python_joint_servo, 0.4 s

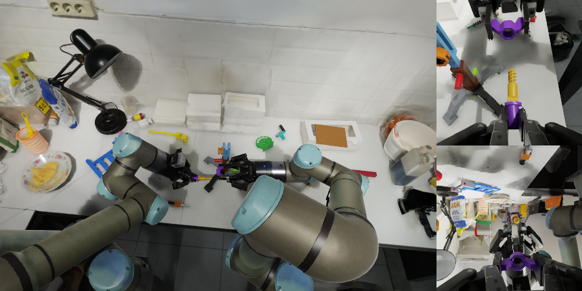R joints 61 -91 128 -47 -31 -172, 337 -40 242, -3 100 -9, -100 -3 -2, 42. L joints 56 -109 142 -151 -115 -129, 334 69 186, 10 -58 -81, -99 -2 -11, 15. Camera -96 -38 1053, 56 2 -83, 6 -100 2
right.servo_j([1.060, -1.588, 2.237, -0.818, -0.546, -3.008])
right.gripper.move(0.042)
left.servo_j([0.980, -1.896, 2.486, -2.638, -2.001, -2.245])
left.gripper.move(0.015)

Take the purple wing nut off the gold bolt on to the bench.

right.servo_j([1.062, -1.593, 2.250, -0.887, -0.589, -2.997])
right.gripper.move(0.002)
left.gripper.move(0.000)
